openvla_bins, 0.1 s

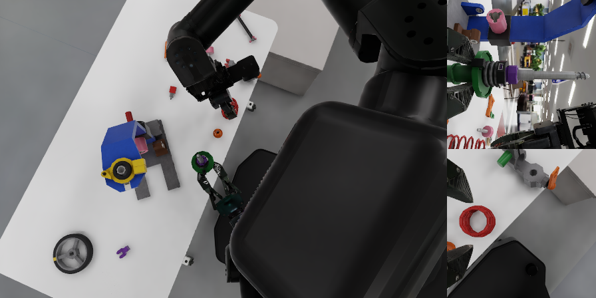R 18 -146 896, 25 9 97, 37 91 -18, 60. L -59 49 851, -55 -83 13, 84 -54 8, 26. Camera 958, 0 -18 -98

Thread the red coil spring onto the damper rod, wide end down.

128 128 130 128 128 128 161 128 128 128 128 128 128 0
